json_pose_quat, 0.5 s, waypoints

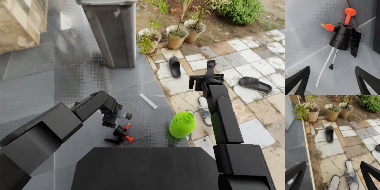R 616 -273 344, 85 -9 -52, -3 -99 13, 99. L 460 180 157, -5 1 -100, -98 21 5, 83. Base. Camera 218 25 848, 50 0 -86, 0 -100 0
{"right": {"position": [0.616, -0.273, 0.344], "rotation": [0.065, 0.871, 0.021, 0.486], "gripper": 0.099}, "left": {"position": [0.460, 0.180, 0.157], "rotation": [0.018, 0.627, -0.779, -0.020], "gripper": 0.083}, "base": [0.000, 0.000, 0.000]}

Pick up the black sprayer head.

{"left": {"position": [0.428, 0.151, 0.108], "rotation": [-0.035, 0.497, -0.862, -0.089], "gripper": 0.084}}
